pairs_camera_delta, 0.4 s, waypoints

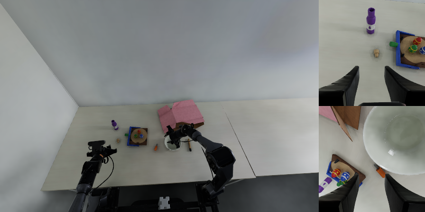R 61 242 938, -50 41 76, 42 88 -21, 40. L -341 263 809, -11 -9 99, 99 -9 10, 40. Camera 987, 2 -64 -77

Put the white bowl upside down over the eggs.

R: position x=+111 y=+48 z=-3 rotation rx=+14.2 ry=-4.1 rz=-25.6 grip=-1 | L: grip=-1
